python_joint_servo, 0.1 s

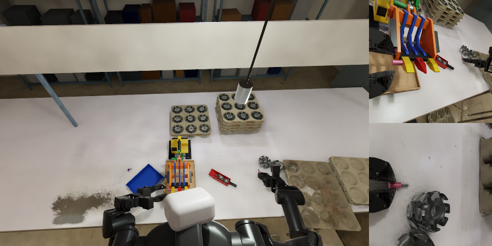R joints 9 -55 -8 -83 -47 32 15, 473 -567 12, 70 2 -71, 3 -100 0, 11. L joints 22 20 13 -158 -26 18 -87, 295 110 250, 37 -70 -61, -85 0 -52, 28. Camera -57 16 1258, 64 -3 -77, -5 -100 0
right.servo_j([0.159, -0.960, -0.146, -1.457, -0.824, 0.567, 0.262])
right.gripper.move(0.011)
left.servo_j([0.385, 0.356, 0.221, -2.766, -0.450, 0.322, -1.517])
left.gripper.move(0.028)

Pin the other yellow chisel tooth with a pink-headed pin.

right.servo_j([0.192, -0.980, -0.189, -1.505, -0.851, 0.598, 0.246])
right.gripper.move(0.000)
